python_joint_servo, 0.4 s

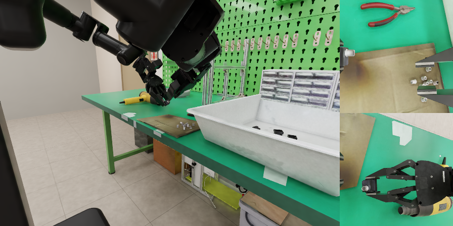R joints -35 -42 52 -93 -13 15 55, 473 -77 122, 8 74 -66, 99 3 16, 23. L joints -72 33 -106 -84 40 17 -21, 512 26 68, 23 -58 -78, -96 -1 -27, 26. Camera -11 -660 255, 60 75 -27, 78 -63 0
right.servo_j([-0.607, -0.741, 0.916, -1.625, -0.232, 0.264, 0.952])
right.gripper.move(0.023)
left.servo_j([-1.259, 0.584, -1.852, -1.468, 0.698, 0.301, -0.369])
left.gripper.move(0.026)

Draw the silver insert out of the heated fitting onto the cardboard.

right.servo_j([-0.581, -0.701, 0.921, -1.595, -0.228, 0.227, 0.931])
right.gripper.move(0.022)
left.servo_j([-1.111, 0.634, -1.791, -1.414, 0.752, -0.020, -0.439])
left.gripper.move(0.000)
